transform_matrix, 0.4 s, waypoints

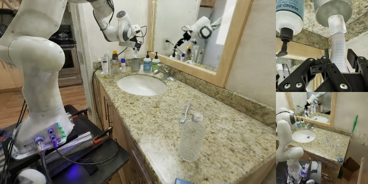R 792 259 191, 66 22 -72, -26 96 5, 41. Camera -97 -567 382, 67 60 -45, 67 -74 1
matrix: -0.707 -0.263 0.656 0.792 -0.155 0.963 0.219 0.259 -0.690 0.053 -0.722 0.191; gripper: 0.041

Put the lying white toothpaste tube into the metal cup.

matrix: -0.705 -0.248 0.665 0.790 -0.142 0.967 0.210 0.259 -0.695 0.054 -0.717 0.140; gripper: 0.001
